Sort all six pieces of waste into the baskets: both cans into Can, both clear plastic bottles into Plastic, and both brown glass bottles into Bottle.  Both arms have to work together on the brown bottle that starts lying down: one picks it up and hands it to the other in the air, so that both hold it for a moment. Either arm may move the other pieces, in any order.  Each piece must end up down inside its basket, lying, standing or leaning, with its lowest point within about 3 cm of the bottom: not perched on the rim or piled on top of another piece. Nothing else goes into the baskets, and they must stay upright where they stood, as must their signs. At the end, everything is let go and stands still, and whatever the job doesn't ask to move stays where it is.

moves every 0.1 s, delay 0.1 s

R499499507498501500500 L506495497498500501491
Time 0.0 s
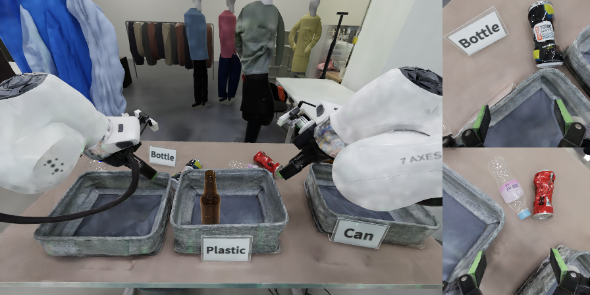C534 R549589360481585549575480563087e602485235 L442597361517586547585511449087e397485238

R499498513496501499500 L513490494497500501491
R498497523493502498492 L521481490495500502480
R498497528492502498492 L522479488494500503486
R497497530490503498490 L523478488493500503487
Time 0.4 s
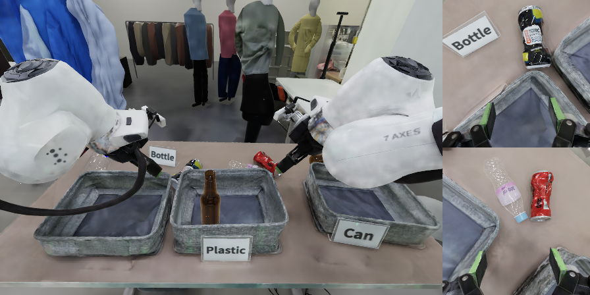C534 R549588365483588544576483563082e601485240 L448592358516589542585510448070e397485235

R497497529490503497500 L524478489493500503500
R497497529489503497500 L524480489492500503500
R497497529489503497500 L525479488492500503500
R497500530489503497500 L525479488492500503500
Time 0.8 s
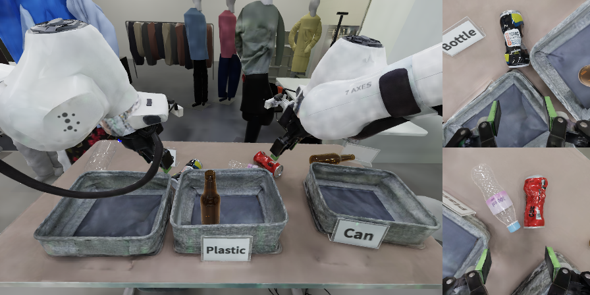C534 R548587376488594531578490562076e596486254 L458584353512594533584508446062e397485233

R497500530489503497500 L525480488492500503500
R498502529489504496500 L526480489491500503500
R498503529489504496500 L525479489491499503500
R497506528490503496500 L525480489492500503500
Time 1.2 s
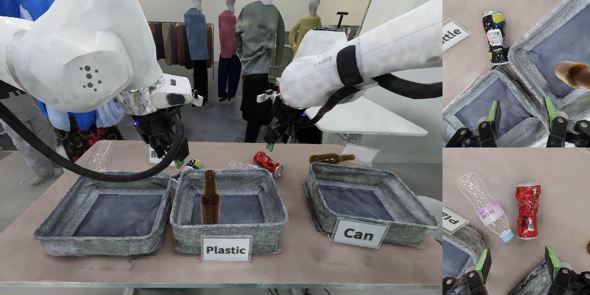C534 R547588388493598516581496559076e592490270 L468575347508597522584505446062e399485235

R497509528491503496500 L526480488492500503500
R499513525491503496500 L527481488492500503500
R498516522492503497500 L527481488492500503500
R498518516495502498500 L527484488493500503500
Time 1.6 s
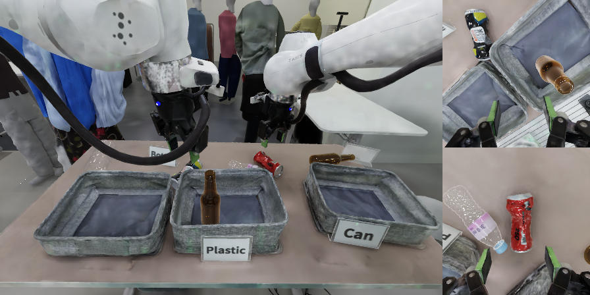C534 R546593398499600503583499555076e588498285 L478568342504599511584503445062e403485241

R499517511 L525487488494500502500
R500511505 L518491493496500501500
R500507503 L514497494497500501500
R500506502 L513500494497500501500
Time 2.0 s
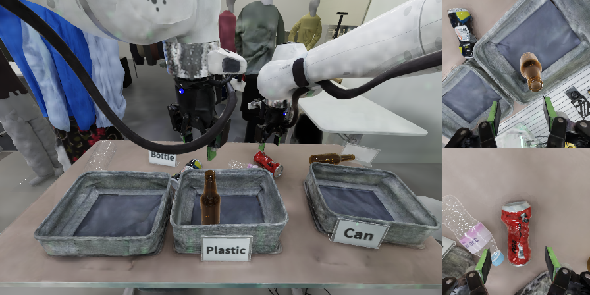C534 R546600401500600500584500554076e586503292 L487563338501600503583501445062e406486246

R500506502 L514501493
R500505502 L511501496498499501500
R500503501 L506500497
L505502499
